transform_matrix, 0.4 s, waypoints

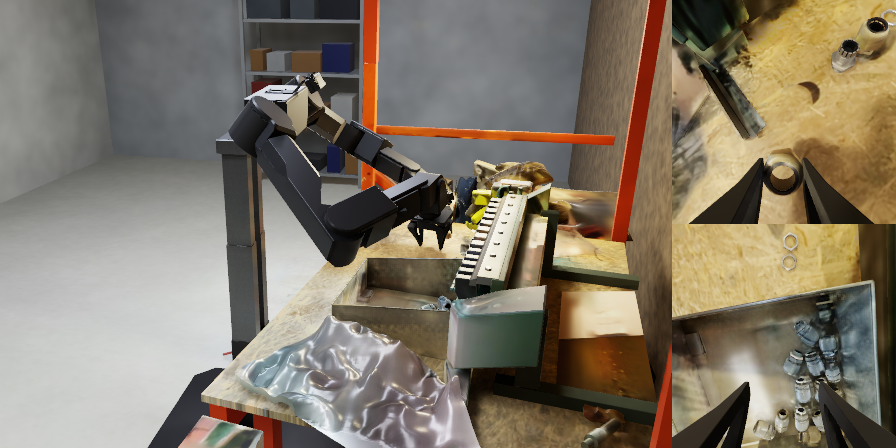R 536 -135 186, 8 20 -98, 93 -36 0, 52. L 581 260 70, 48 -41 -78, -73 -68 -10, 29. Base. Camera 536 -1682 797, -15 93 -34, 99 16 0
right matrix: 0.350 0.933 0.081 0.536 0.912 -0.359 0.200 -0.135 0.216 0.003 -0.976 0.186; gripper: 0.052
left matrix: 0.484 -0.731 0.482 0.581 -0.615 -0.675 -0.407 0.260 0.622 -0.099 -0.776 0.070; gripper: 0.029
base: 0.000 0.000 0.000

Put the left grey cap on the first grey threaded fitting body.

right matrix: 0.348 0.934 0.080 0.536 0.912 -0.358 0.202 -0.135 0.217 0.003 -0.976 0.186
left matrix: 0.112 -0.909 0.402 0.562 -0.730 -0.349 -0.587 0.206 0.674 -0.228 -0.703 0.072; gripper: 0.000
